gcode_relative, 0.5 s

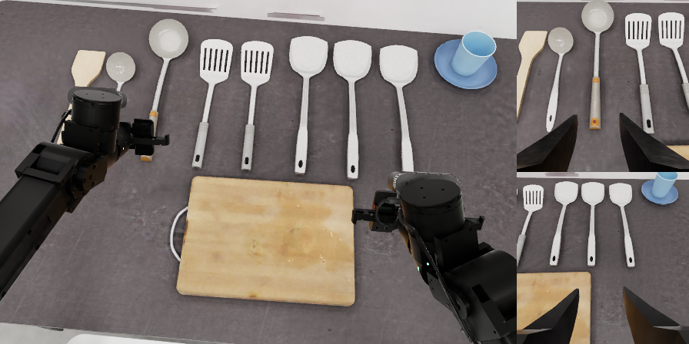R 306 -204 240, 74 1 -68, 1 -100 0, 42. L 420 253 176, 71 2 -71, 2 -100 -1, 40. Camera 35 1 854, 43 2 -90, 9 -100 2

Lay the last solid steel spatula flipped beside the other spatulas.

T2 G91 G1 X-7.0 Y32.5 Z23.7 A-0.2 B-0.9 C-0.2 S40.7
